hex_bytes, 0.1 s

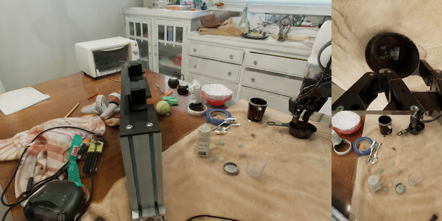R 500 416 634, -1 100 1, -98 0 -19, 41. Camera 491, -1 51 86, 100 1 0

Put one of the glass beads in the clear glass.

8218BB7FD7FC7FE78B876
